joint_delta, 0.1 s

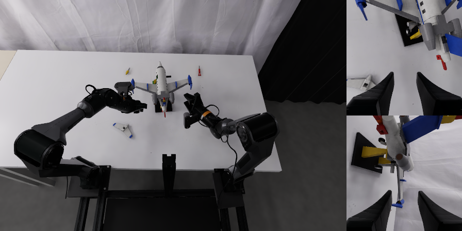R joints 16 95 -21 -15 -56 -80, 330 -101 154, 79 57 -23, 22 9 97, 43. L joints -27 77 -47 -20 39 -5, 269 124 162, 34 -36 -87, -18 -93 31, 37. Camera -191 -29 918, 49 -1 -87, 2 -100 2

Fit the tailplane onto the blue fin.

R500500500500500500501 L496508525560481342501
